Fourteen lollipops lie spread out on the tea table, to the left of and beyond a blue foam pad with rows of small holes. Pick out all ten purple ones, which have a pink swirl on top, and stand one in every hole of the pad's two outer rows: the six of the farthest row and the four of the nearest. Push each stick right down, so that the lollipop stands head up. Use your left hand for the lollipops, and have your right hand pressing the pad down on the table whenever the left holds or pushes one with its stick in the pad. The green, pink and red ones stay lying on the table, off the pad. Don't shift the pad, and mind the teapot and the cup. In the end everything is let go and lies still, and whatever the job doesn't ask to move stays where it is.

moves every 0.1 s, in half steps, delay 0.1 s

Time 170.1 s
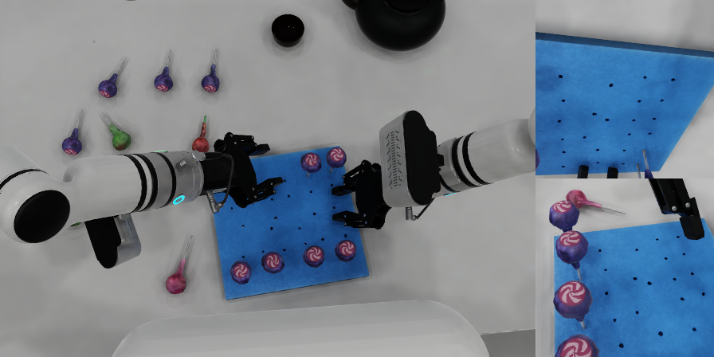C571 R523689307442581502502499600031e595598264 L495669315560572535474476594045e410597248

R506506496 L394494497553542550500e453478453
R506506496 L398502493549540553500
R506506496 L402506494547540555500
R506506496 L404506496544542559500
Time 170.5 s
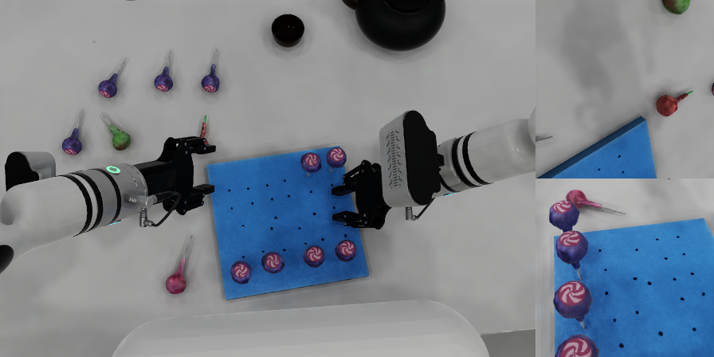C571 R523689307442581502502499600031e595598264 L478669314547576545512444582046e401592241

R506506496 L404508496542540561500e486506441
R506506496 L406508498540540565500e494514439
R506506496 L408514492534536564500
R506506496 L412516494530540566500
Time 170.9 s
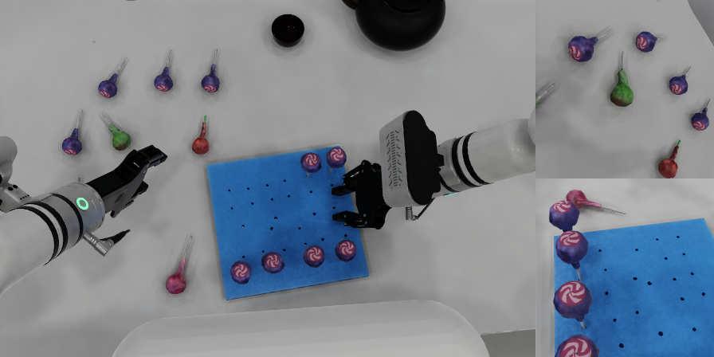C571 R523689307442581502502499600031e595598264 L459670314528577557561440552046e398592232

R506506496 L406516496528540568500
R506506496 L402520498524542568500e495498460
R506506496 L400526496520544567500e495498456
R506506496 L412530496516538555500
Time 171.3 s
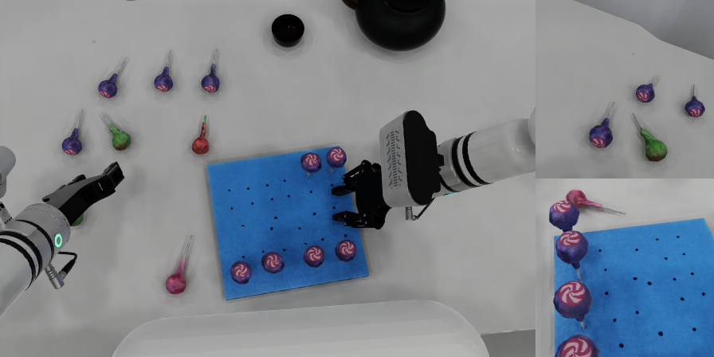C571 R523689307442581502502499600031e595598264 L439674314508574567597478512046e397591225

R506506496 L424532495513534547500
R506506496 L448532495506522528500
R506506496 L468530496501508512500
R506506496 L488516499
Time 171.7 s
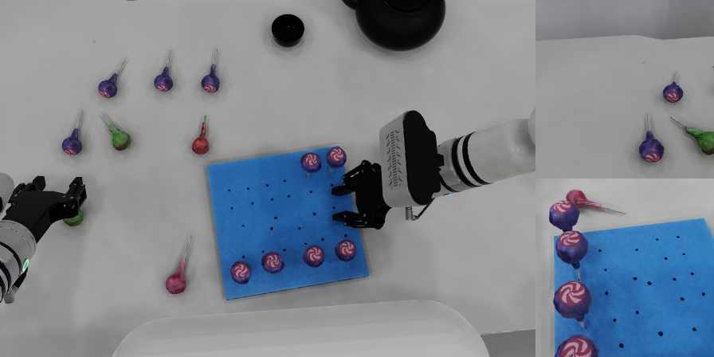C571 R523689307442581502502499600031e595598264 L428680314504571570600499496046e397591220

R506506496 L498504500
R506506496
R506506496
R506506496
R506506496
R506506496
R506506496
R506506496 L500508524
R506506496 L501514550
